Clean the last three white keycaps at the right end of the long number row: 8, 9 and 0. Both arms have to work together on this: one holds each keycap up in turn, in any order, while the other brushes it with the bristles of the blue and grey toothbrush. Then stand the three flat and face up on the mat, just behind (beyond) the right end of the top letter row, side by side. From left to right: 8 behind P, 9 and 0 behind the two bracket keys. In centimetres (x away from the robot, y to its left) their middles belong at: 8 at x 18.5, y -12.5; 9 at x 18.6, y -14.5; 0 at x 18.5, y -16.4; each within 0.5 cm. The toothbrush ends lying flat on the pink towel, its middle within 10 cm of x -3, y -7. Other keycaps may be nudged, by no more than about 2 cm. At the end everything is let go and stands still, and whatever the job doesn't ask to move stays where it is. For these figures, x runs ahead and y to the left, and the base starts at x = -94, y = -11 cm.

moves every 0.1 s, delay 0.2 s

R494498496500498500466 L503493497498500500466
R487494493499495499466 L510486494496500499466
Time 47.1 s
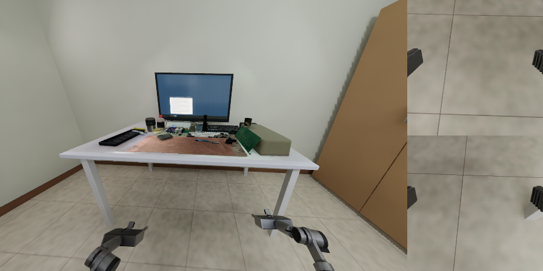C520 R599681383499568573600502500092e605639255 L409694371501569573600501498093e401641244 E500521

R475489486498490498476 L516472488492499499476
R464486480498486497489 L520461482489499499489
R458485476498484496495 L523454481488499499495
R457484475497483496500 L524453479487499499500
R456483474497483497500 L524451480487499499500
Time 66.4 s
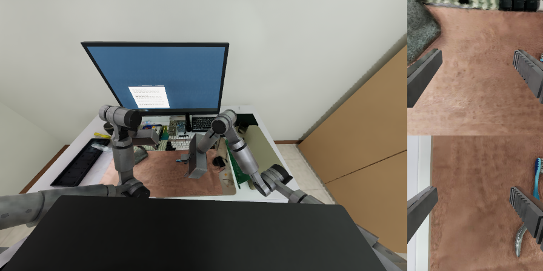C549 R479633310458590497495501600058e556607285 L428632341498597525600500507060e429617287 E500550

B518498498
B518498498
B518498498
B519498498
B519498498
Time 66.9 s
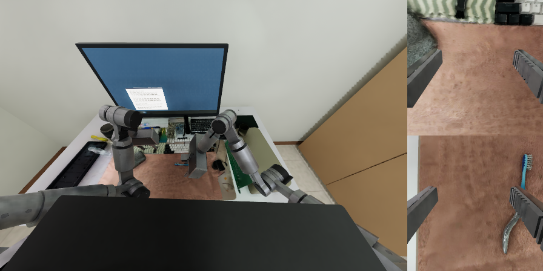C549 R479633309458590497494501600058e556608285 L428633339498597525600500508060e429617286 E500550

B519498498
B518498498
B518498498
B518498498
B518498498
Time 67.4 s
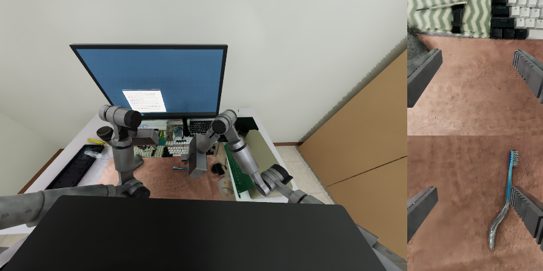C549 R479632311458590497495501600058e556607286 L428632341498597525600500507060e429616288 E500550

B518498498
B518498498
B519498498
B519498498
B519498498
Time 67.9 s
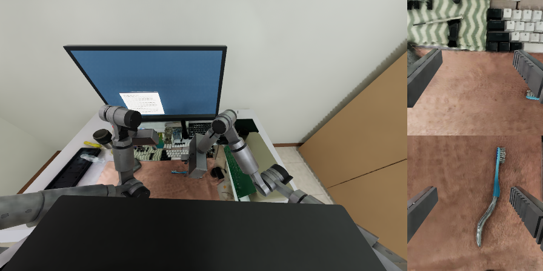C549 R479632313457590498496501600058e556606287 L429631344498597525600500506060e429616290 E500550

B518498498
B518498498
B518498498
B518498498
B518498498
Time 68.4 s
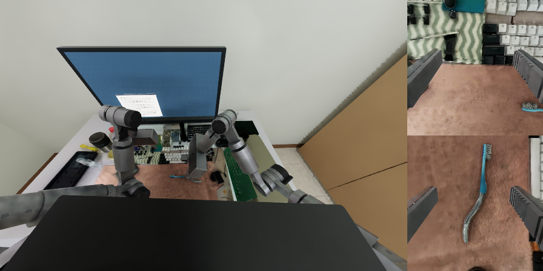C548 R480632310458590497495501600058e557606285 L429631340498597525600500507060e430615287 E500550

B513498498
B509499499
hold
hold
hold
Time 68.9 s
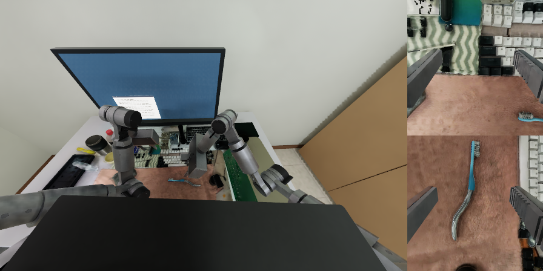C549 R478632311458590497494501600058e556606287 L427631341498597525600500508060e429615287 E500550

hold
hold
R499503499500502499469
R499506499500504497469
R499513497499508493479
R498520496499512490492
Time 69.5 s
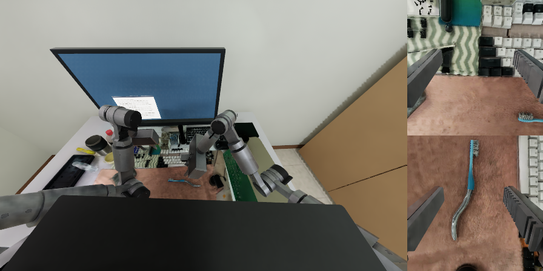C549 R478633310459591498497501600035e554606285 L427631341498597525600500508060e429615287 E500550

R497524496499514489500
R497525495499515488500
R497524495499513489500
R497523496499512490500
R498522498499509493500
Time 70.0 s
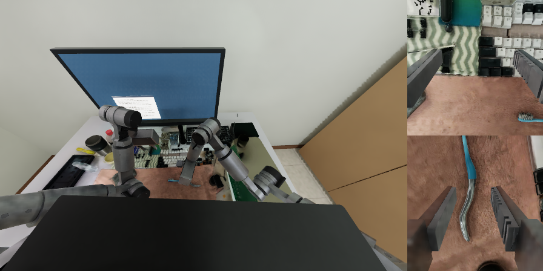C549 R477645308479598503522502597028e548605282 L427631341498597525600500508060e429615287 E500550

R499520498500504496500
R499518499
R500516499
R500511500
R500507500
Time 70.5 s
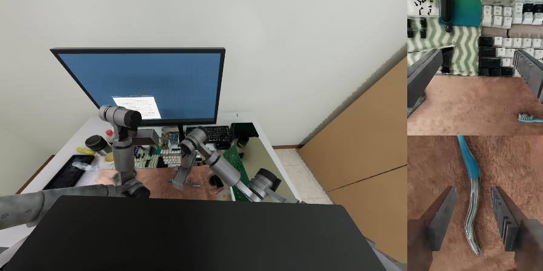C549 R476656307486599504531501595028e545605278 L427631341498597525600500508060e429615287 E500550

R500503500
hold
hold
hold
R501501500
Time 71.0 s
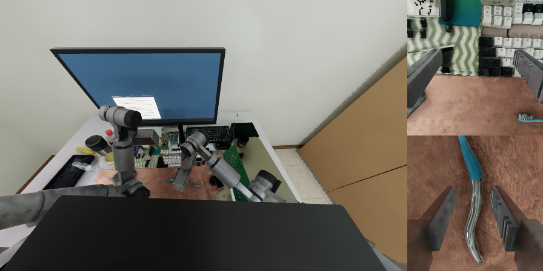C549 R476658307486599504531501595028e545606278 L427631341498597525600500508060e429615287 E500550

R501502500
R501505501
R501508501
R501509501
R501509500
R500508500
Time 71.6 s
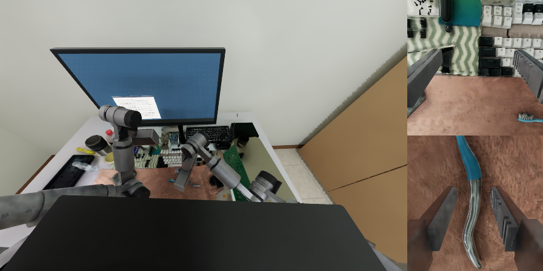C549 R477661308486599504531501595028e546607277 L427631341498597525600500508060e429615287 E500550

R500507500
R500505500
R500503500
hold
hold
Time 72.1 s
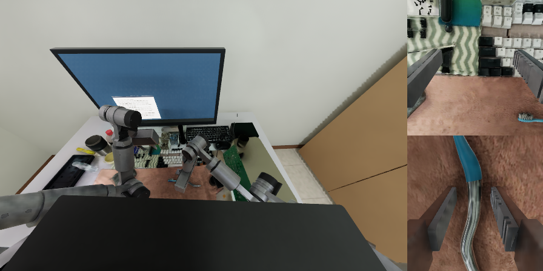C549 R476664308486599504531501595028e546608276 L427631341498597525600500508060e429615287 E500550

hold
hold
R500500500500501500472
R500500500500501500472
R500500500500500500483
R500500500500500500490
